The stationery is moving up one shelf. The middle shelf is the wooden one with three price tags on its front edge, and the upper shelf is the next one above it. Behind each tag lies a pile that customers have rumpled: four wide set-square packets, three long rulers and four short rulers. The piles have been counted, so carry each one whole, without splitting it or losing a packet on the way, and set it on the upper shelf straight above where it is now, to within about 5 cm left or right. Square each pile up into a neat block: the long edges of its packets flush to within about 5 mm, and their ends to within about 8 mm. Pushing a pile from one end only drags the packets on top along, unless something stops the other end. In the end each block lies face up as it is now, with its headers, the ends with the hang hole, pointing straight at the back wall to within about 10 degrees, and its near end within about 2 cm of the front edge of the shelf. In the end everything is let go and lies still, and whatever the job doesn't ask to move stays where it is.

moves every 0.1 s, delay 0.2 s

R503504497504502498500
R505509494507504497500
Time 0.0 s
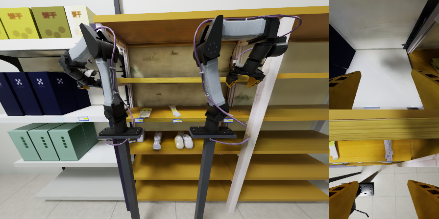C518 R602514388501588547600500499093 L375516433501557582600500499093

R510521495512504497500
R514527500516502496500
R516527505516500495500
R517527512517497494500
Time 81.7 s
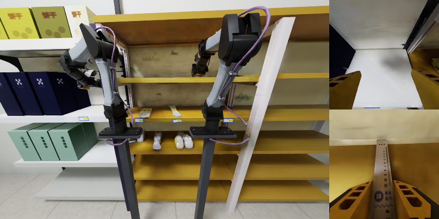C518 R561497449501556583600500499035 L375516433501557582600500499093

R500477501507500500490
R500470500510500499490
R500470500509500499490
R500470501509500500490
R500471502509499500490
R500471502510499500490
R501471503510500499490
R500471503510500499490
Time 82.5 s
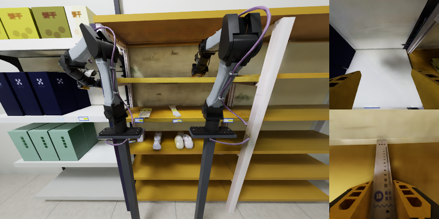C518 R561497448501557582600500499035 L375516433501557582600500499093

R500471503510500499490
R501471503510500499490
R500471503510500499490
R500471503510500500490
R500471503510500500490
R500471503510499500490
R500471503510500499490
R501471503510500499490
R500500500500500500490
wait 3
R501495500502500499490
R501491500
R500488500504500499490
R500484499505500499490
R500484499505500499490
R500484499505500499490
R500484500505500499490
R500484500505500499490
R500484500505500499490
R500484500505500499490
R500484500505500499490
R500484501505500499490
R500485502505500499490
R500485503505500500490
R500485503505500500490
R500485503505500500490
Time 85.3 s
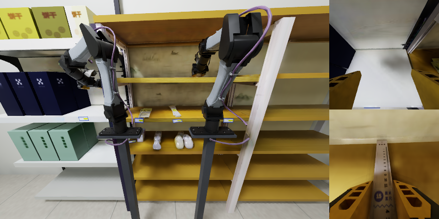C518 R561497447501557582600500499035 L375516433501557582600500499093

R500485503506500499490
R500486503506500499490
R500486504506500500490
R500486504506500500490
R500486504506500500490
R500486504506500500490
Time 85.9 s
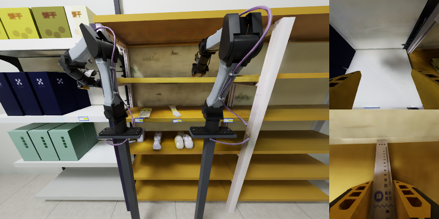C518 R561497447501557582600500499035 L375516433501557582600500499093

R500484505507500500490
R500483505508500500490
R500483505508500500490
R500483505508500500490
R500484505507500500490
R500485506507500500490
R500485506507500500490
R500485506507500500490
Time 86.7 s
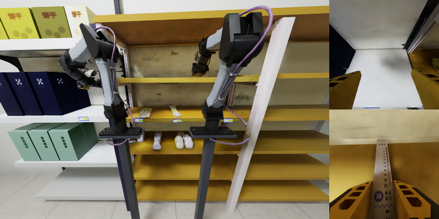C518 R561496447501556583600500499035 L375516433501557582600500499093

R500485506507500500490
R500485506507500500490
R500486506506500500490
R500489505505500500490
R500492503503500500490
R500493502
R500494502
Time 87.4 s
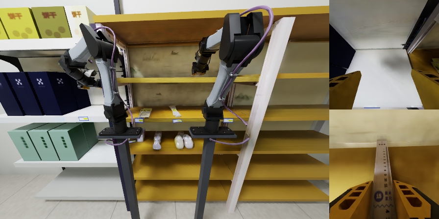C518 R561494448501553585600500499035 L375516433501557582600500499093

R500494502
R500494502
R500494502
R500494502
R500494502
R500495502
R500497501
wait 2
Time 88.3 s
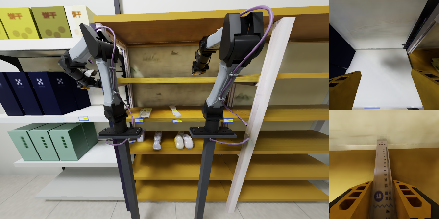C518 R561493448501552586600500499035 L375516433501557582600500499093

hold
R505490493502500500490
R510479486504500500490
R521476478505499499490
R529481472504499499490
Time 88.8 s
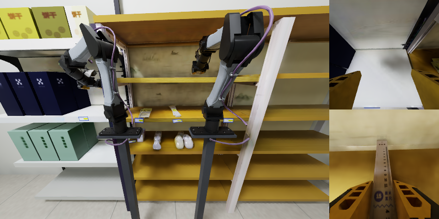C518 R563488447502548588600500497035 L375516433501557582600500499093

R528493473
R525507476496495500490
R525515478494493501490
R527518477494492502490
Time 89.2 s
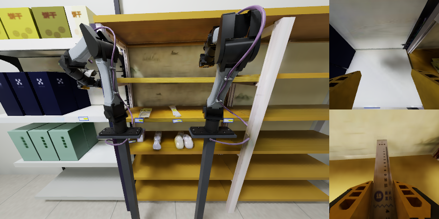C518 R576481439508541591600498492035 L375516433501557582600500499093

R513517483494491502490
R510517484495490503490
R513517484495489503490
R525517480496492504490
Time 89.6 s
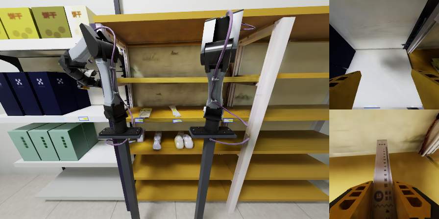C518 R586482434508542590600497492035 L375516433501557582600500499093

R516517486496492504490
R512517488496490505490
R514515486497490506490
R525515482497492506490
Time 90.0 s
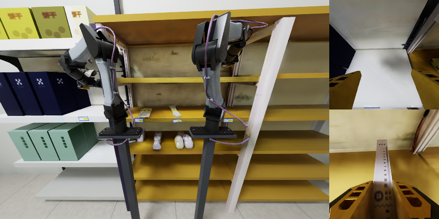C518 R595484429509543590600496492035 L375516433501557582600500499093

R515516486497493507490
R510522488496491508490
R509525487496491508490
R509524488496493509490
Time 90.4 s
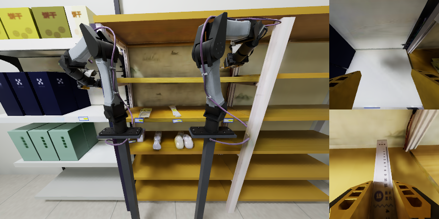C518 R606485424509545589600494493035 L375516433501557582600500499093

R503530490495494510490
R493531495495494511490
R490527497496494510490
R492530496495496512490
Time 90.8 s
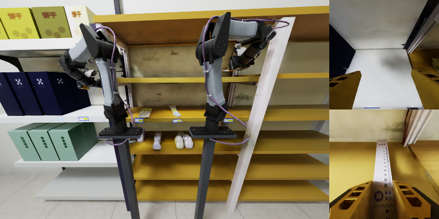C518 R612490422507548587600493496035 L375516433501557582600500499093

R492534496494497513490
R493537495494497514490
R492537495494498514490
R492533495494498514490
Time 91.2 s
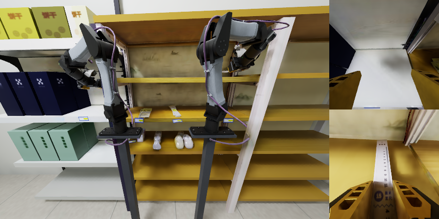C518 R612492422506550587600492497035 L375516433501557582600500499093

R492529495495499513490
R492526495495499513490
R490519494496499511490
R489513493497499509490
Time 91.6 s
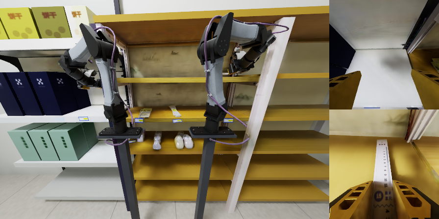C518 R613494422505551586600493498035 L375516433501557582600500499093

R488513493498499509490
R489513493498499509490
R489513494498499509490
R488513494498499509490
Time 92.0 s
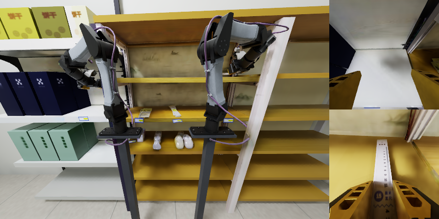C518 R613494422505551586600493498035 L375516433501557582600500499093

R488513494498499509490
R488513494498499509490
R488514494498499509490
R489514494498499509490
R489513495498499509490
R489513495498499509490
R489513495498499509490
R489513496498499509490
R490513496498499509490
R490513496498499509490
R490513496498499509490
R490513496498499509490
R490513496498499509490
R491511496498499508490
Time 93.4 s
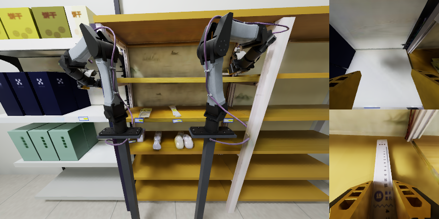C518 R612495421504552585600495498035 L375516433501557582600500499093

R493507498499499506490
R495503499500498503490
R496502500
R497501501
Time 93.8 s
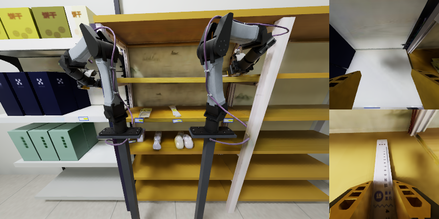C518 R611497420502554584600500498035 L375516433501557582600500499093

R498501501
R498501501
R498501501
R498501501
R498500501
R498500501
hold
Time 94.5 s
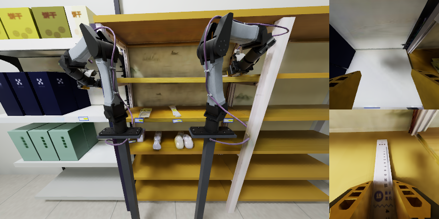C518 R610497420502554584600500498035 L375516433501557582600500499093

hold
hold
hold
hold
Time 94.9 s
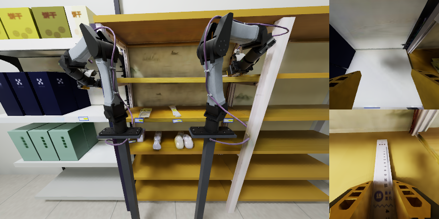C518 R610497420501553585600500499035 L375516433501557582600500499093

hold
hold
hold
R502499500500501500540
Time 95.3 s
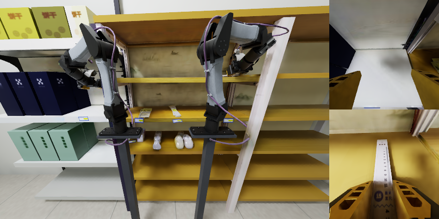C518 R610497420500553585600500499035 L375516433501557582600500499093

R502497499499501499540
R502495499499501499540
R502494499499501499521
R502482496502501499516
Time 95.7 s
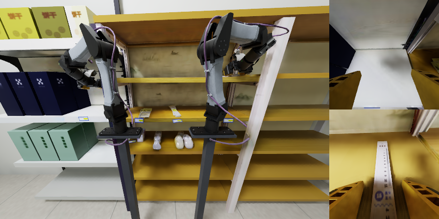C518 R610497420500553585600501499077 L375516433501557582600500499093

R503470494506502499506
R502457487507501499500
R499450482507500500500
R482459484503499501500
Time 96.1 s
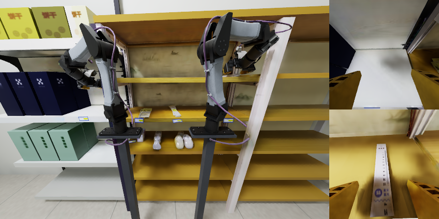C518 R612489417503549587600500497092 L375516433501557582600500499093

R463474490499497503500
R457488494496496504500
R451491497495496502500
R449493499494496500500
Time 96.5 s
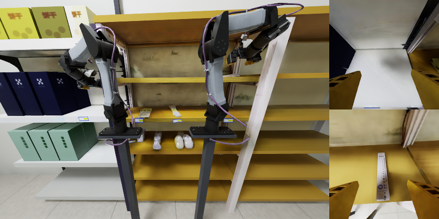C518 R607481414501548588600503497092 L375516433501557582600500499093

R447498500492498500500
R461502498492501502500
R466509496491502504500
R468513495490503505500
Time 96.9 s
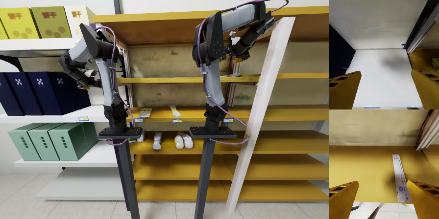C518 R590477415495549587600499506092 L375516433501557582600500499093

R460514496490502505500
R469510494492503503500
R471509492493503502500
R472511492492503502500
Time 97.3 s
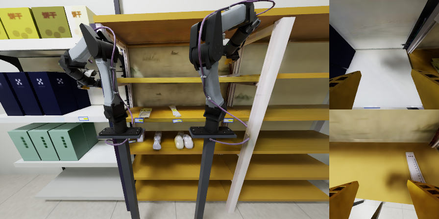C518 R576479414489554583599503511092 L375516433501557582600500499093

R464514492491501503500
R475509492493503501500
R478507490495504501500
R478508490495504501500
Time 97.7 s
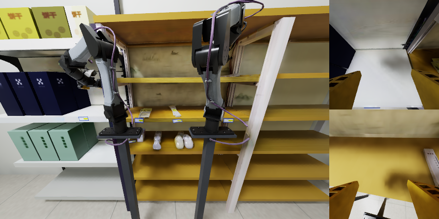C518 R564482413481559579598507519092 L375516433501557582600500499093

R470511490495501502500
R482506493497504500500
R486503493499505501500
R485501492500505502500
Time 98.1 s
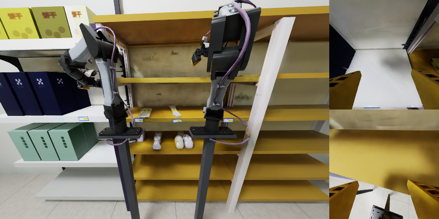C518 R551485407471563572595512528092 L375516433501557582600500499093

R476502489500501503500
R485498493502504502500
R489498494502506503500
R488498494502506505500
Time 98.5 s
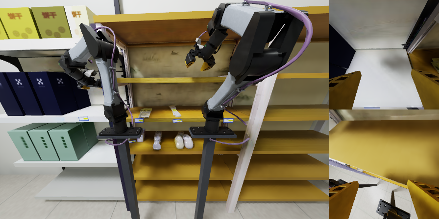C518 R540488401461566564591517538092 L375516433501557582600500499093

R479499488501502507500
R488496495503505507500
R489500500503508507500
R487505502503509507500
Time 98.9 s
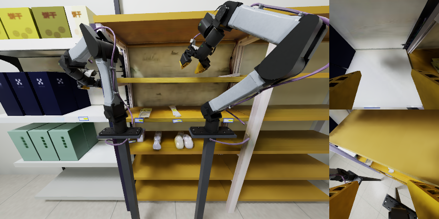C518 R531491393451569553584522549092 L375516433501557582600500499093

R477509496503504507500
R485501503504508508500
R486502511506513508500
R482507515508514508500
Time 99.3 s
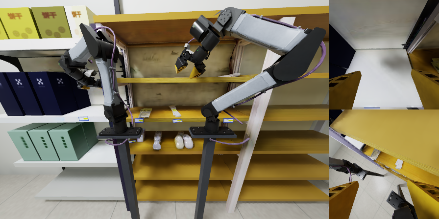C518 R524498387448572546581525553092 L375516433501557582600500499093

R474515510508509507500
R479507512508510508500
R477504516509512508500
R472506516510512508500
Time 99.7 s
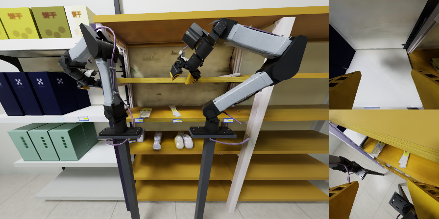C518 R518507385449573546581523554092 L375516433501557582600500499093

R465515514510511505500
R472509513509510506500
R471506514511511508500
R470507514512511509500
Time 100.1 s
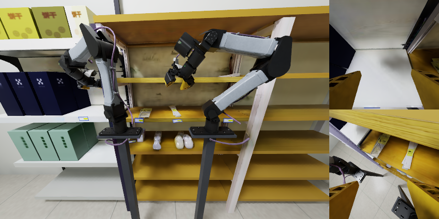C518 R510515386453574548583519553092 L375516433501557582600500499093

R466513513512511507500
R472508513511511507500
R472507514511511508500
R470508515512512508500
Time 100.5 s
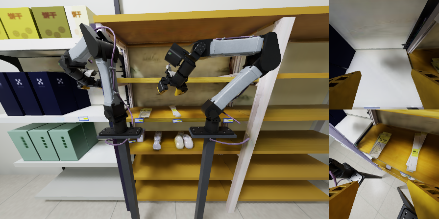C518 R502525386457573553585513551092 L375516433501557582600500499093

R467513515512512507500
R473508514511511507500
R474509516511511507500
R472507519511511509500
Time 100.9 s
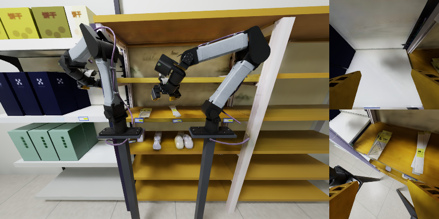C518 R495534388462572558587508548092 L375516433501557582600500499093

R468513521511512507500
R476509519511511506500
R475506523511511507500
R473504529511512507500
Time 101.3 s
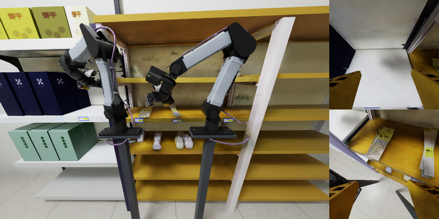C518 R486543390466571561589504545092 L375516433501557582600500499093

R469508534511513506500
R472499529511511507500
R467490530512510508500
R466487533512509508500
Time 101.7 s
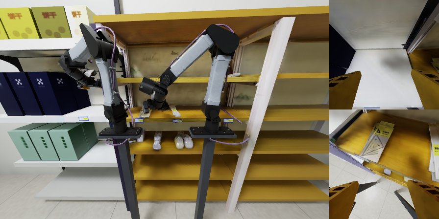C518 R481552395473572564592499539092 L375516433501557582600500499093

R466490535512509506500
R473492533512508504500
R480488525512507504500
R482485523512506504500
